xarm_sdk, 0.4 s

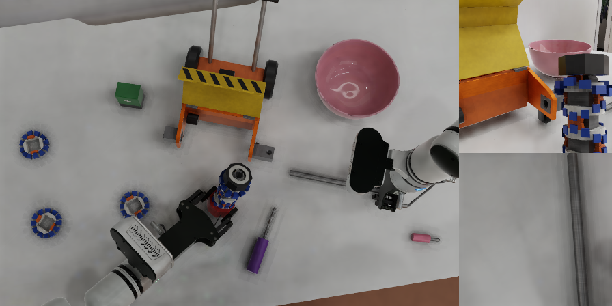R 293 -285 13, 2 5 -100, 94 -35 0, 19. L 309 3 27, 53 -75 -39, -82 -58 0, 45. Camera 152 9 975, 25 -4 -97, -15 -99 0
right.set_servo_cartesian([292.9, -284.8, 12.9, 179.9, -3.0, 69.4])
right.set_gripper_position(271)
left.set_servo_cartesian([308.8, 3.3, 26.8, -179.7, -67.3, -55.1])
left.set_gripper_position(657)

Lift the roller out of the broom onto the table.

right.set_servo_cartesian([291.8, -282.8, 26.2, 180.4, -2.7, 69.4])
right.set_gripper_position(842)
left.set_servo_cartesian([309.0, 4.4, 26.2, -180.3, -67.2, -54.3])
left.set_gripper_position(5)
